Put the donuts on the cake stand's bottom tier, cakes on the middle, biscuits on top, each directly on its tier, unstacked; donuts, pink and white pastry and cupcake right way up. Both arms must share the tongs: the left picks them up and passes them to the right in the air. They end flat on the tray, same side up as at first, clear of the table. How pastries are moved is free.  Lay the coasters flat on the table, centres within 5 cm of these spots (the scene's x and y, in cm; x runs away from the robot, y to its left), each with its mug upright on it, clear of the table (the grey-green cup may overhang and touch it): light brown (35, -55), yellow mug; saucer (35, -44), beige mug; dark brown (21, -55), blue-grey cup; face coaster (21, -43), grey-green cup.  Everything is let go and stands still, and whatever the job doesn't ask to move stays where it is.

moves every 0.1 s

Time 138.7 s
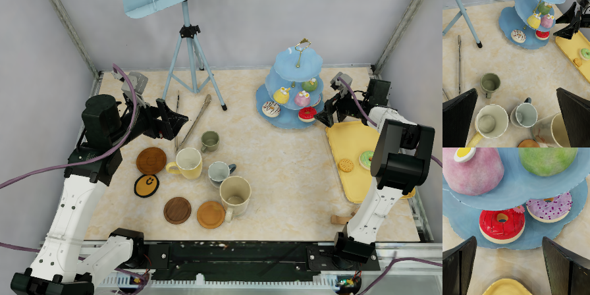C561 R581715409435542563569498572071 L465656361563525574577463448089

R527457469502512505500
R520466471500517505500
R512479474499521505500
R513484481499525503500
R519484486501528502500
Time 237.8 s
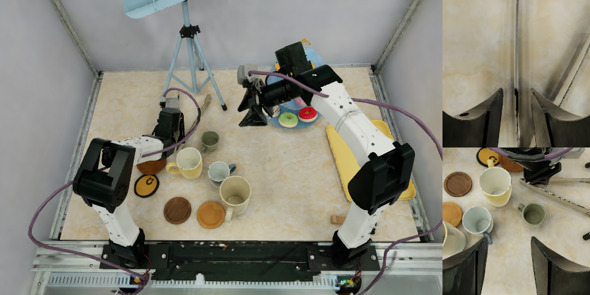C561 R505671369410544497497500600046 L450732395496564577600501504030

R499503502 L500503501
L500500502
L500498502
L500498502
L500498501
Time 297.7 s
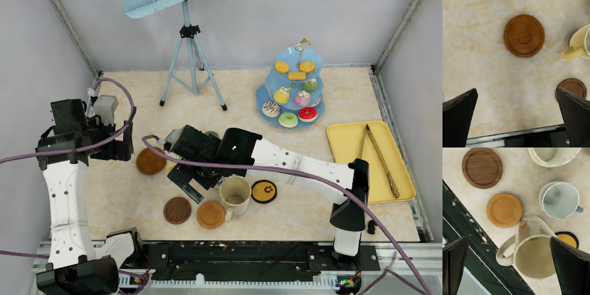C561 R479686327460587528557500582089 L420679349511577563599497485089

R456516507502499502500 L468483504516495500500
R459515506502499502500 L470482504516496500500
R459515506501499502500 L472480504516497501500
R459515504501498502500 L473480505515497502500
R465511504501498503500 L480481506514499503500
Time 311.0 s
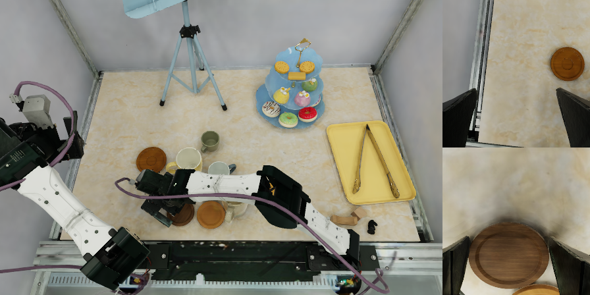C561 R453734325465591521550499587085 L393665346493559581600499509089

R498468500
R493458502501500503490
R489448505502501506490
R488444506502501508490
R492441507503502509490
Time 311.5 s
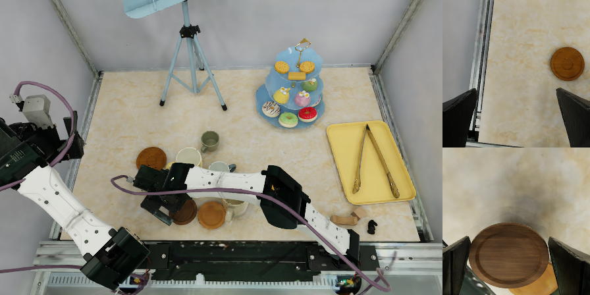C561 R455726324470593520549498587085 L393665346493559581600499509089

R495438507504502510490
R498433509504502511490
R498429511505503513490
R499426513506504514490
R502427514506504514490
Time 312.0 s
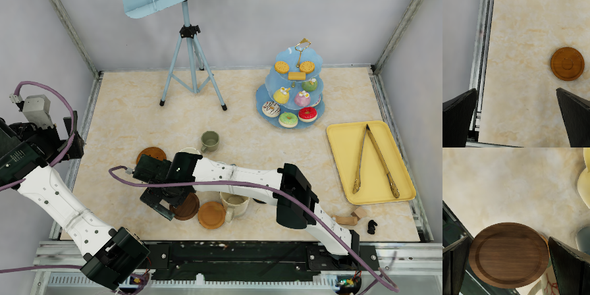C561 R459710323467592520550499587085 L393665346493559581600499509089

R507427517507505513490
R512426519508505513490
R520429521508505513490
R526432523507506512490
R531441525507506511490
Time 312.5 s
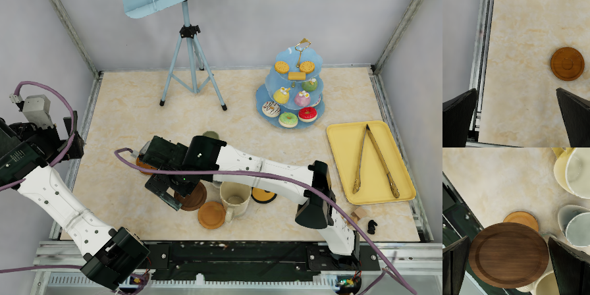C561 R467689325460588524553500585085 L393665346493559581600499509089

R535453524506505509490
R529469520506503506490
R529476519505502505490
R529478520505501506490
R530480520505500506490
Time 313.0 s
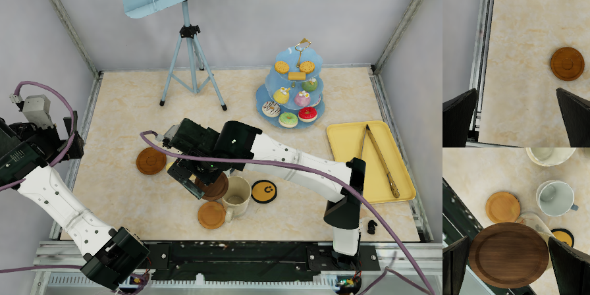C561 R483681329461588527557499582085 L393665346493559581600499509089

R532479520505500507490
R531479519505499508490
R531483518505499508490
R530487519505498508490
R529490519505498509490
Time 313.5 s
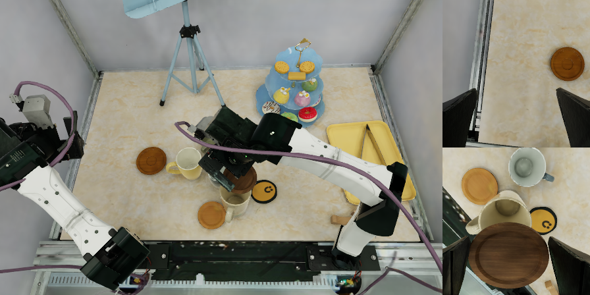C561 R501679332463589528559499581085 L393665346493559581600499509089

R525492519506498509490
R525495519506498509490
R524496520506498509490
R520498520506498508490
R521499520506497508490
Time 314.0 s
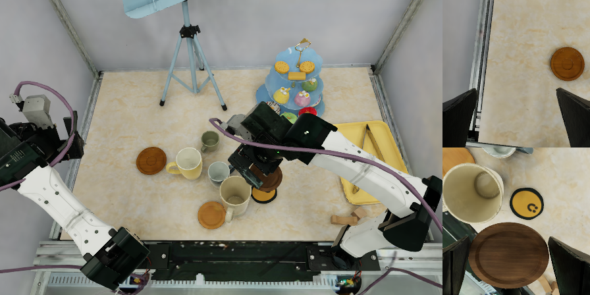C561 R518682335464589528561500579085 L393665346493559581600499509089

R521502520507497508490
R517501519507497508490
R518502520507497508490
R518504521507496508490
R515505520507496507490
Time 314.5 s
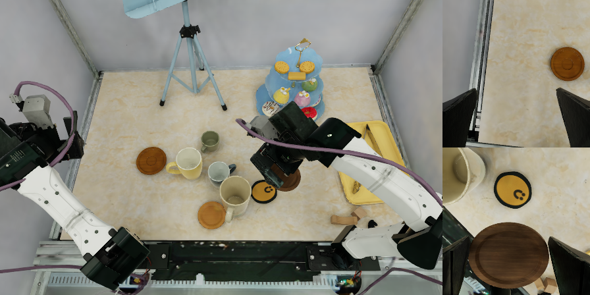C561 R532688337463589528563501578085 L393665346493559581600499509089

R517508519507496506490
R517509519508495507490
R519511520508495507490
R521515521508496506490
R518516521508495506490
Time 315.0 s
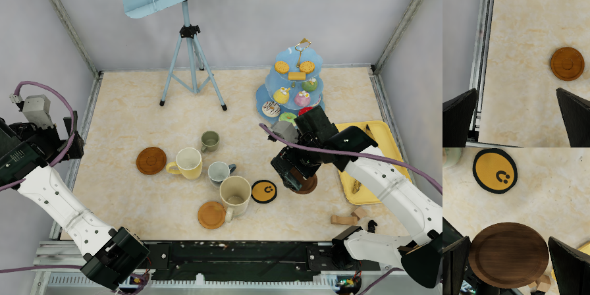C561 R543696338464589527564503577085 L393665346493559581600499509089

R517519520508494505490
R517522520508494505490
R516524520509494505490
R509516520510494505490
R506515521510494505490
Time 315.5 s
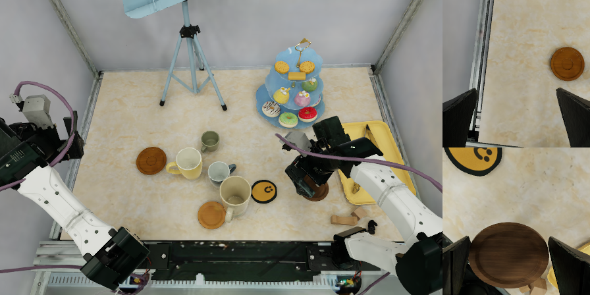C561 R555709337464590524563505577085 L393665346493559581600499509089

R505514523511494505490
R507519523510495505490
R507521521510496504490
R502517522510495504490
R499514523510495504490
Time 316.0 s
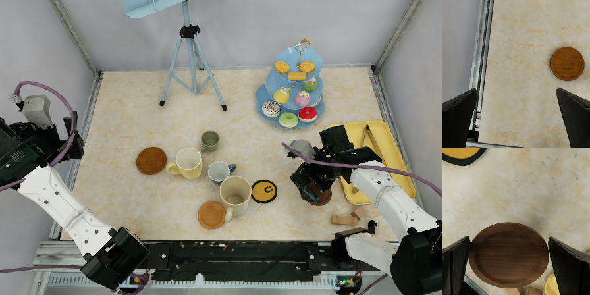C561 R559719337463590524562505578085 L393665346493559581600499509089

R496511524510496504490
R496511523510497504490
R495510521509497504490
R495508521509498504490
R495507522508497504490
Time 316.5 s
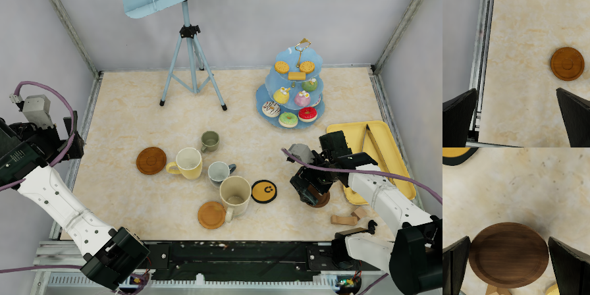C561 R560725337462589524561504579085 L393665346493559581600499509089

R495507521508497504490
R495509520507495502490
R495509519506493501490
R495505519506494501490
R495505519506493501490
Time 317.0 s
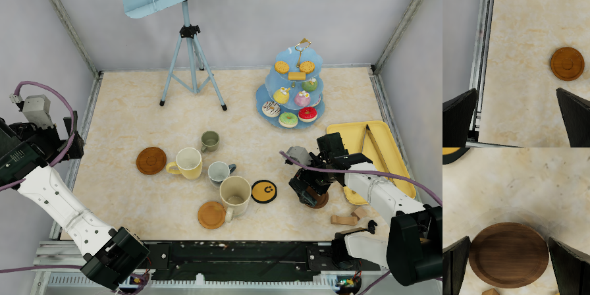C561 R560730338463590522559504581085 L393665346493559581600499509089

R495504518506493500490
R495503518506494501490
R495504517505494500490
R496503517506494500490
R496504517506493500490
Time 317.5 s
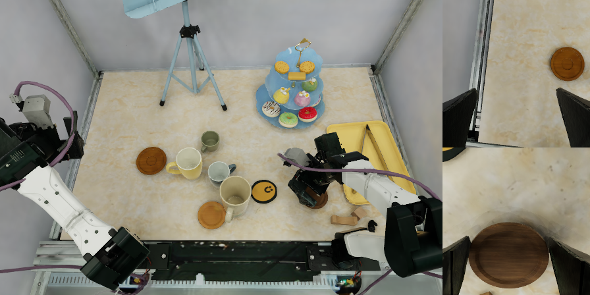C561 R560732338463591519555505583085 L393665346493559581600499509089

R496504517506493499490
R496502517506494500490
R496501517506495500490
R497498518507497501490
R497498518507497501490
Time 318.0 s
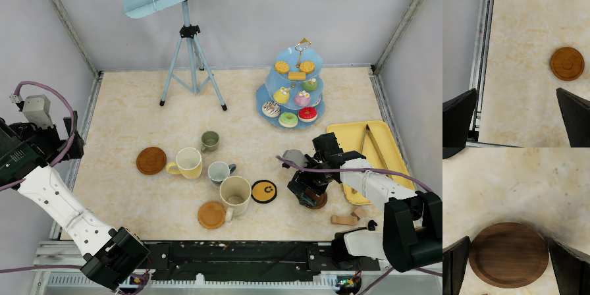C561 R559734338463592517552505585085 L393665346493559581600499509089

R497498518507498501490
R497498518507498501490
R497498517507498501490
R497498517507498501490
R497498517507498501490
R497498517507498501490
R497498516506498501490
R497498516506498501490
R497498516506498501490
R497498516506498501490
R497498516506498501490
R497498516506498501490
R497498515506498501490
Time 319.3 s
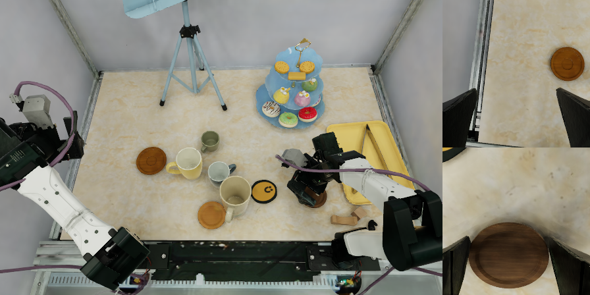C561 R559734340463591518551504586085 L393665346493559581600499509089

R498497513505498501490
R498497509504499501490
R499497507
R499497506
R499497505
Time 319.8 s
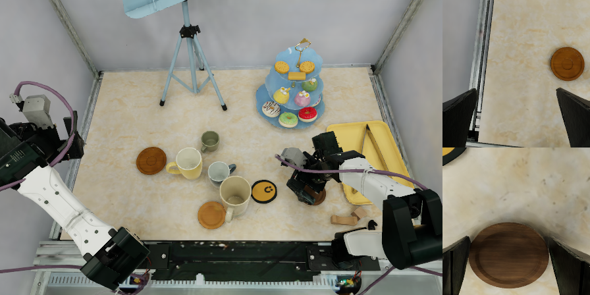C561 R559734341463590520550501586085 L393665346493559581600499509089

R499497504
R499497504
R499497504
R499497504501500500514
R499497504501500500506
R499497504501500500506
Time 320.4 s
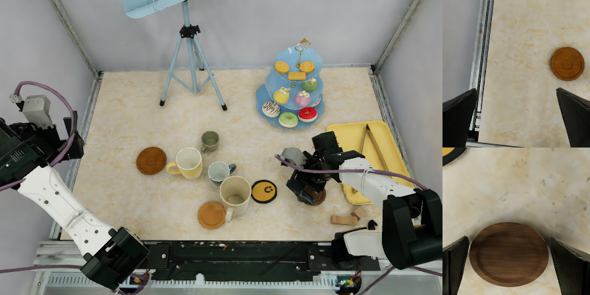C561 R559734341463590520550501586089 L393665346493559581600499509089

R499497504
R499497504
R499497504
R494493507
R489490509
R489482508
R492476505
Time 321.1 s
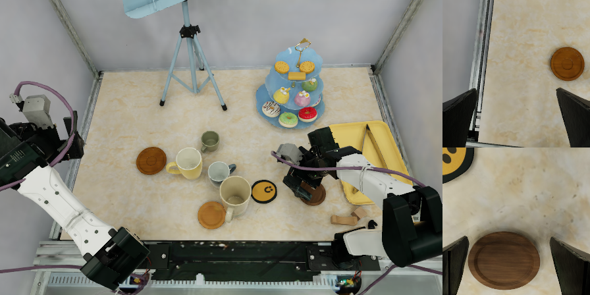C561 R555730345462590522548499588089 L393665346493559581600499509089

R497467500498503500500
R499460496497503500500
R491450490497501501500
R482443486498499502500
R469442482498497504500
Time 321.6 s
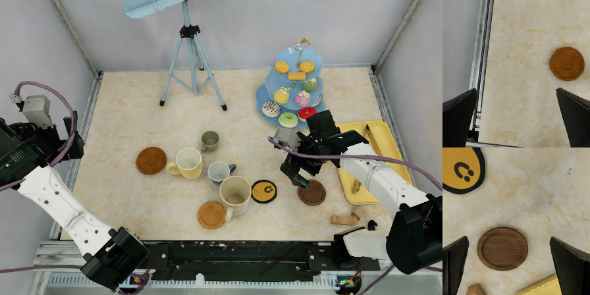C561 R550712348459588524545496589089 L393665346493559581600499509089

R463444480497496504500
R460450479496497504500
R459454481496498504500
R461464483495500503500
R463472485495501501500
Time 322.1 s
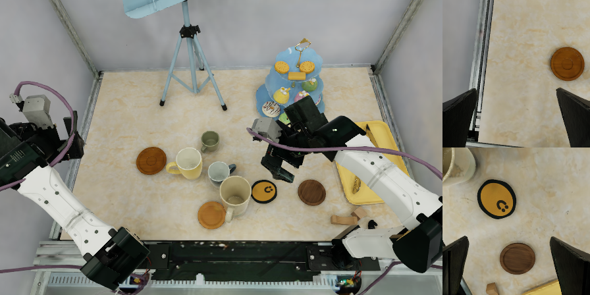C561 R531691343449584522535497594089 L393665346493559581600499509089

R465478487495502500500
R466481489496502499500
R479488493497504499500
R477491494497503499500
R474492494497503498500
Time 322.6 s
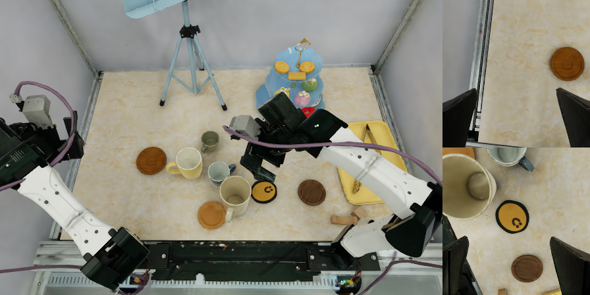C561 R517684340448584518531499595089 L393665346493559581600499509089

R475492495498502499500
R471494493499500500500
R471497492499499500500
R472496493
R466499492499497501500
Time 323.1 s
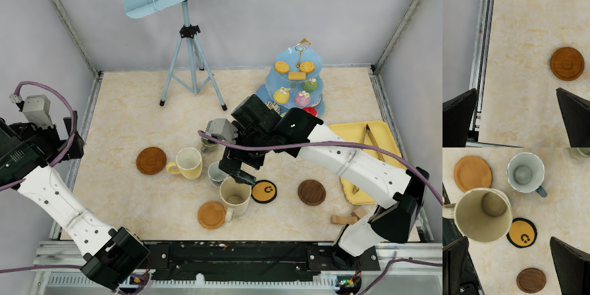C561 R504683337448584514525499597089 L393665346493559581600499509089

R465502492499496501500
R469501494500496502500
R465503492501495503500
R463505492501494504500
R468502494501495504500
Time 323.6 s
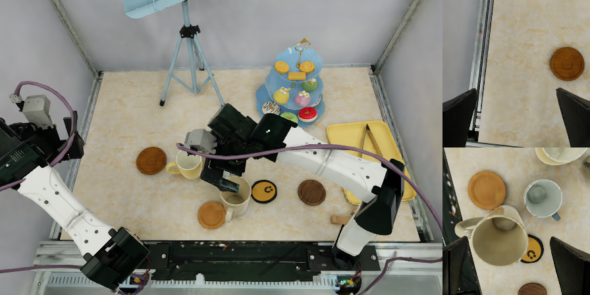C561 R492686332447585508515500599089 L393665346493559581600499509089

R465505493501494503500
R464508491500494501500
R469506492500494502500
R469513489500494497500
R473519487500494493500
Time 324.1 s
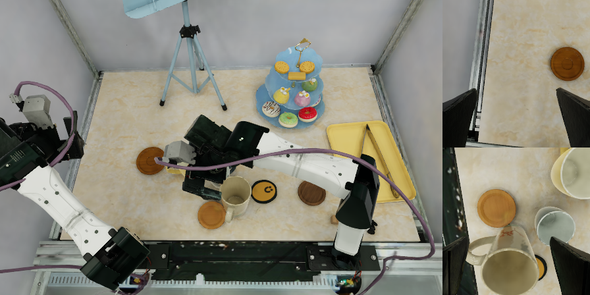C561 R480690328448585503507501600089 L393665346493559581600499509089

R479514490500496494500
R488521488500497490500
R498523489500499486500
R499521491501499485500
R500523490501500484500
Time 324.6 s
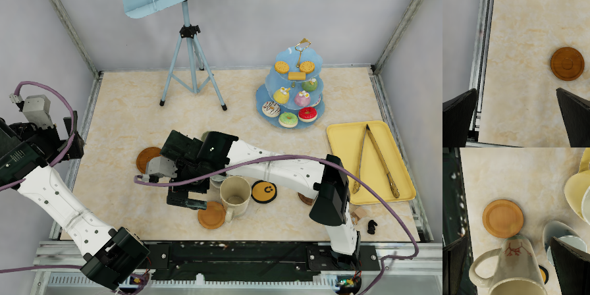C561 R472698323458591500500500600089 L393665346493559581600499509089

R506523490500501484500
R508521493500502486500
R508518495500502488500
R507516496500503490500
R506516496500503491500
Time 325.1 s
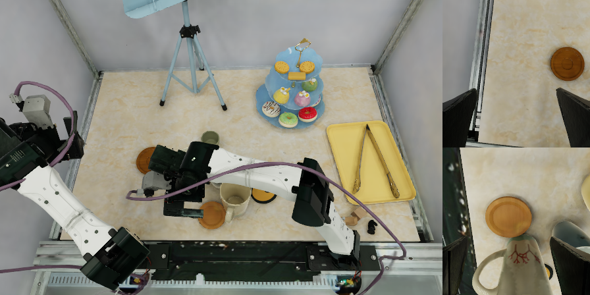C561 R472707320471596499498501600089 L393665346493559581600499509089

R506516495500503492500
R505516496500503492500
R505517497500502493500
R505519498500503494500
R505520499500503495500
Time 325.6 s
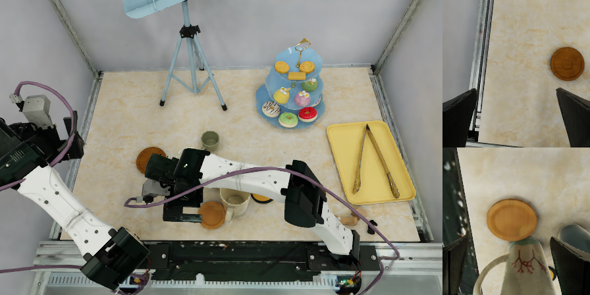C561 R472712319477597498498501600089 L393665346493559581600499509089

R505516499501503497500
R506520499500502497500
R506521499500502497500
R505516499500502497500
R504514500500502498500
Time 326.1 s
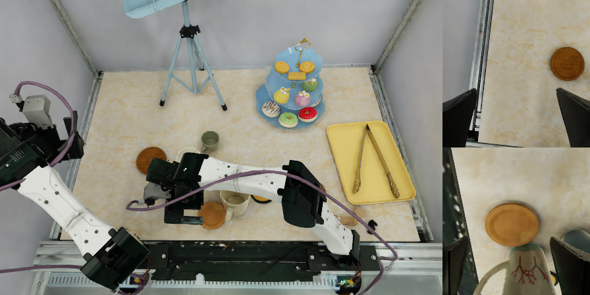C561 R472716318478598499498501600089 L393665346493559581600499509089

R505514500500502498500
R506516499500502497500
R507517499500502497500
R506516500500502497500
R506516500500502497500
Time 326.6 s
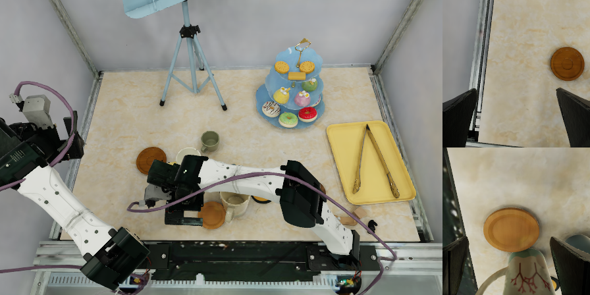C561 R472719318478597499498501600089 L393665346493559581600499509089

R506513500500502497500
R506511500500502497500
R507511499500502497500
R508511499500502496500
R509511499500502496500
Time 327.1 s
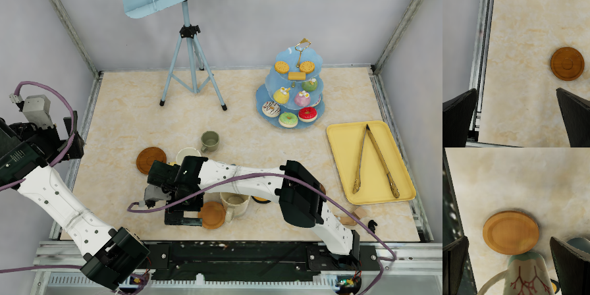C561 R471720318477597499498500600089 L393665346493559581600499509089

R508509499500502496500
R508509499500502496500
R508509499500502496500
R508509499500502496500
R508509499500502496500
R508508499500502497500
R506506499500502498500
R503503499
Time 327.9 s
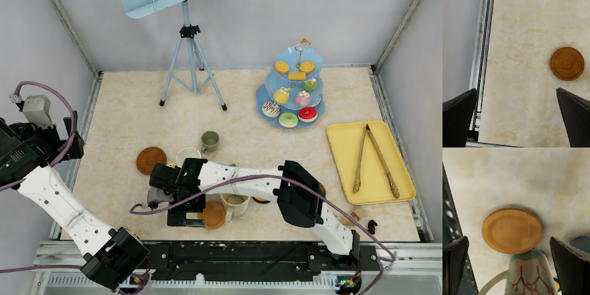C561 R474723318481598499499500600089 L393665346493559581600499509089

hold
R499498500
R499498500
R499497500
R500497500
R500497500
R500497500
R500498500
R500498500
R500497500
R500497500
R500497500
R499502501
R498507501
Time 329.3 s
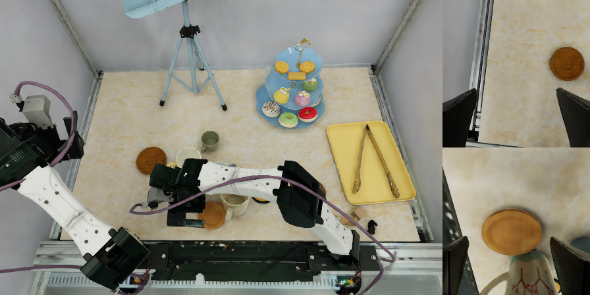C561 R473723318480598500500500600089 L393665346493559581600499509089

R497514501
R496518502
R497516502
R497515502
R497512502
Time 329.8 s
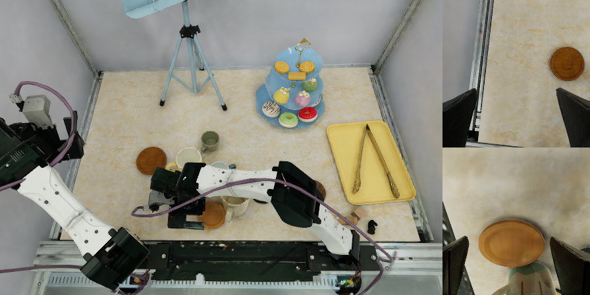C561 R473729318481598500500500600089 L393665346493559581600499509089

R497509502
R498509502
R499510502
R499508502
R499509502
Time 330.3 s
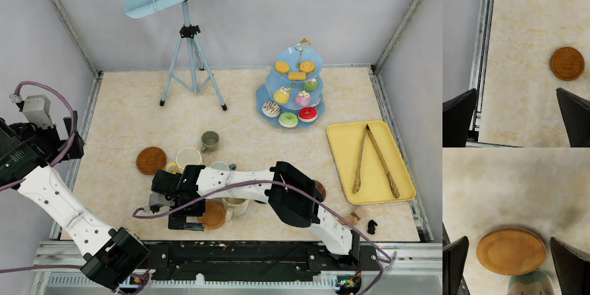C561 R472732318480598500500500600089 L393665346493559581600499509089

R499509502
R500508502
R500506502
R500504502
R500502502
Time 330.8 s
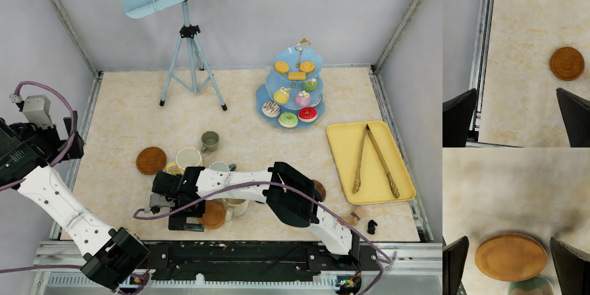C561 R472734318480598500500500600089 L393665346493559581600499509089

R500502502
R501501502
R501501502
R501501502
R501501502
R501501502
R501501502
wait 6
R502500500
R504501500
R507500500
R508498500
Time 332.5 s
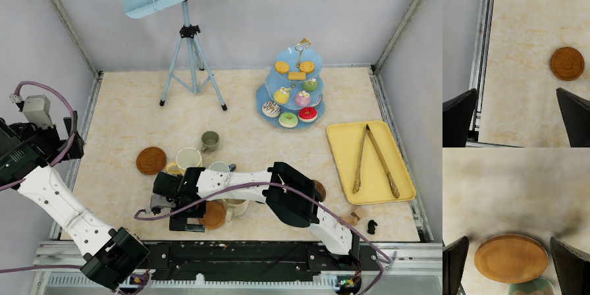C561 R473735318480598500500500600089 L393665346493559581600499509089

R511498500
R514498500
R515498500
R518498500499500497500
R519498500498500496500
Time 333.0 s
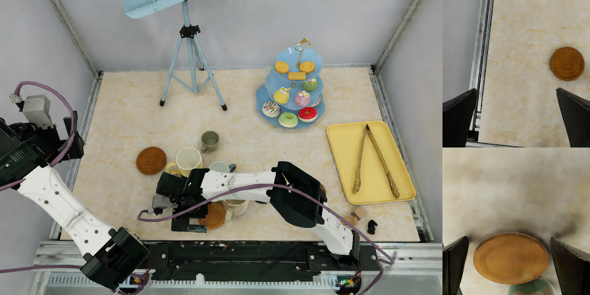C561 R473735318477597501499499600089 L393665346493559581600499509089

R520498500498500496500
R518498500498501496500
R516498500499501496500
R513498500499501497500
R513498500499501497500
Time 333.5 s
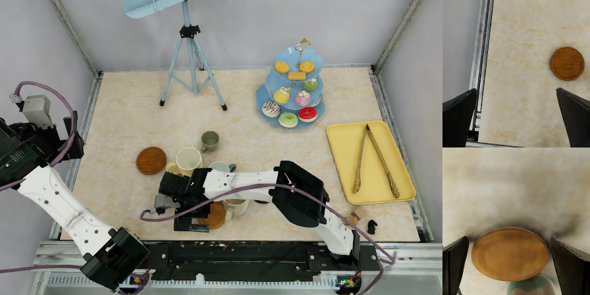C561 R475735318477597501499499600089 L393665346493559581600499509089

R512497500498501497500
R513498500498501496500
R513497500498501496500
R513498500498501496500
R513498500498501496460
R513497500498501496460
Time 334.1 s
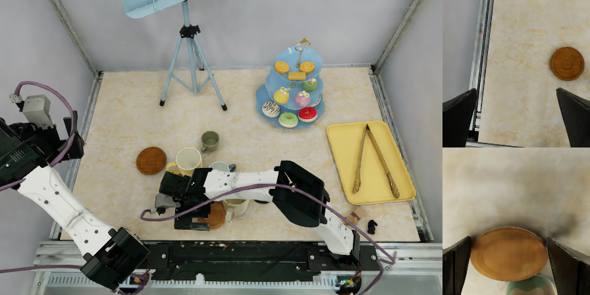C561 R475735319477597501499498600082 L393665346493559581600499509089

R512497499498501496460
R512497499498500496460
R512497499498500496460
R512497499498500496490
R511497499498501496490
R511497499498501497490
R510497499499501497490
R510497499499500497490
R510497499499500497490
R510497499499500497490
R510497499499501497490
R510497499499501497490
R510497499499501497490
R510497499499500497490
R510497499499500497490
R505496500499500497490
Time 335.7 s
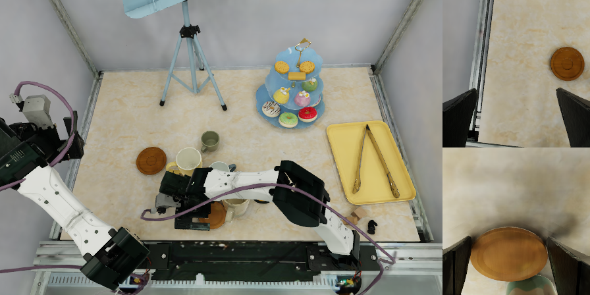C561 R476735319477597501499499600081 L393665346493559581600499509089

R499494501499500497490
R493491502
R485489504
R479486505
R476483504
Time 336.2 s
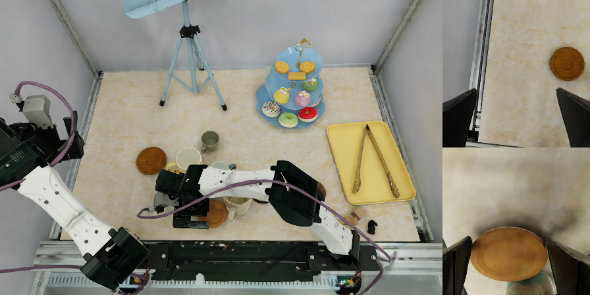C561 R475733319483599499499501600081 L393665346493559581600499509089

R481475503501500503490
R485469502501500503490
R488463501501501504490
R489459500501501504490
R490456500501501506490
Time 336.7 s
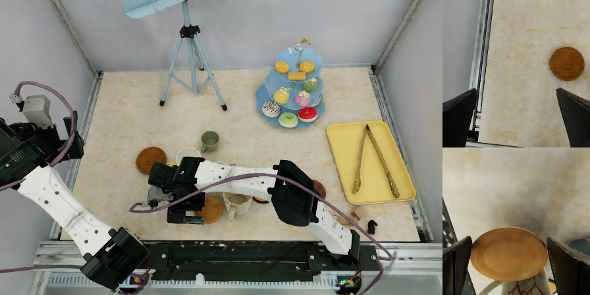C561 R473724320483599499499501600081 L393665346493559581600499509089

R490453500501501507490
R491451500501502509490
R490446500501502511490
R489442500501503513490
R488438500501503515490
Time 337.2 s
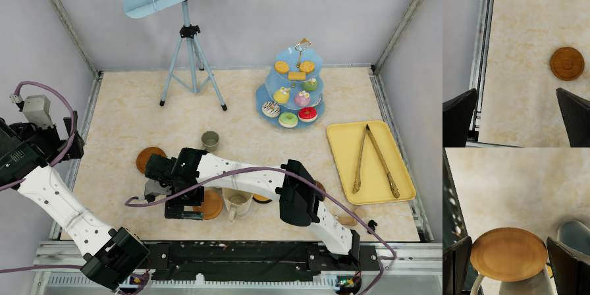C561 R474715320483598499500501600081 L393665346493559580600499509089

R489436501501503516490
R491437501501503516490
R496440503500503516490
R500442505500503515490
R506445508500502514490
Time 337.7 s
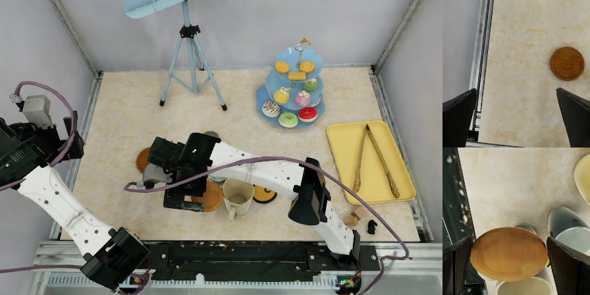C561 R475699322473596501503500600081 L393665346493559580600499509089

R509447511501502514490
R514452513501501513490
R518455515502500513490
R523462517501499511490
R528469519501498509490
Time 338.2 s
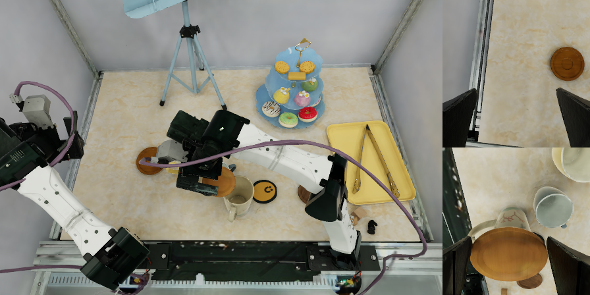C561 R483687329467594503509500600081 L393665346493559580600499509089

R517477512501497508490
R518481512501496507490
R519483513501496507490
R515484511501496507490
R521483516502497508490
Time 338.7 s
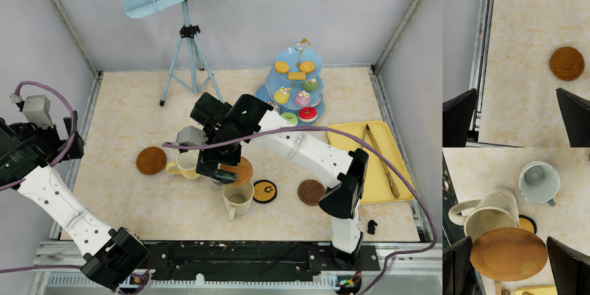C561 R496684337467594502511502599081 L393665346493559580600499509089

R523483517503497508490
R519485514502496508490
R520485517503496509490
R521488518503496508490
R520490515503496508490
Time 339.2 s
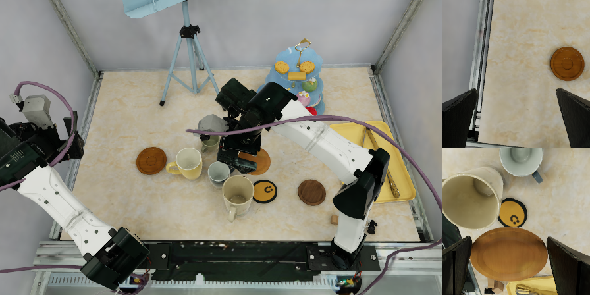C561 R509684344466594502513503599081 L393665346493559580600499509089

R522491518504496508490
R523492519504496508490
R521493519504496509490
R522496521504497509490
R522499520505496509490
